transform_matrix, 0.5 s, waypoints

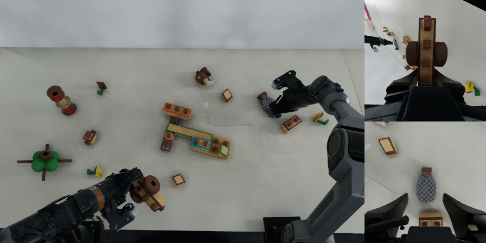R 429 -326 56, 29 20 -93, 52 -85 -2, 80. L 151 136 152, 51 -46 -73, -31 69 -65, 31. Camera 2 2 849, 42 1 -91, 1 -100 0
right matrix: 0.801 0.522 0.294 0.429 0.483 -0.853 0.199 -0.326 0.354 -0.017 -0.935 0.056; gripper: 0.080
left matrix: -0.803 -0.312 0.507 0.151 -0.559 0.691 -0.459 0.136 -0.207 -0.652 -0.730 0.152; gripper: 0.031

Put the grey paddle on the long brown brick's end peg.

right matrix: 0.787 0.538 0.301 0.442 0.503 -0.843 0.190 -0.321 0.356 0.002 -0.934 0.016
left gripper: 0.000
